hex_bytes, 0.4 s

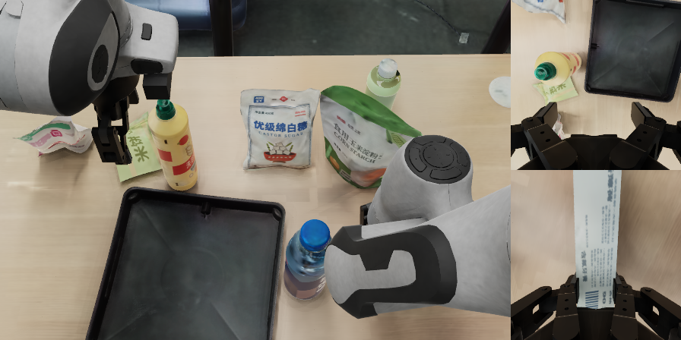R 192 849 299, -1 100 0, 36 0 -93, 34. L -168 624 400, 0 100 1, 0 1 -100, 85. Camera 905, 0 88 48, 100 0 0

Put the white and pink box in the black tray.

7FD8016757F07FA7BDFFC9065FE883800800800003
